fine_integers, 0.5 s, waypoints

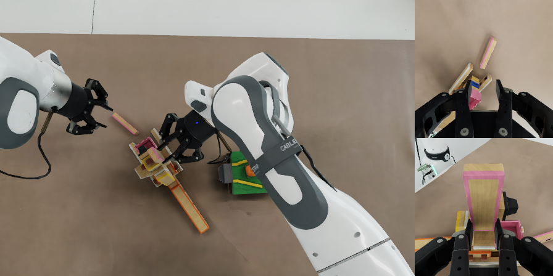R 510 97 191, -48 70 -52, 83 56 -1, 31. L 611 258 167, -7 -27 -96, 95 -33 2, 45. Camera 452 1 864, 15 -2 -99, 0 -100 2
51032,9738,19063,-10215,-19138,-5628,3085,61130,25829,16682,24018,17082,-3218,4471

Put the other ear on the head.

51032,9738,19063,-10215,-19138,-5628,1,63192,25975,6044,26841,13417,-3471,4463
